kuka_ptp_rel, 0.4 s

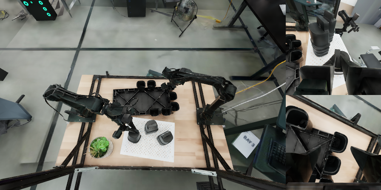R joints -30 96 77 -60 17 35, 218 -192 140, 33 1 -94, 37 -92 12, 79. L joints -14 78 63 -18 14 -7, -151 72 262, -45 -72 -53, -89 38 25, 11. Camera -257 21 941, 43 1 -90, 2 -100 0

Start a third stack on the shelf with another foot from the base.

R: PTP_REL {A1 -9.20, A2 6.38, A3 5.83, A4 -5.44, A5 -10.79, A6 7.12}
R: GRIP(79.5)
L: PTP_REL {A1 -8.38, A2 8.91, A3 10.64, A4 -6.05, A5 -9.63, A6 8.42}
L: GRIP(0.0)
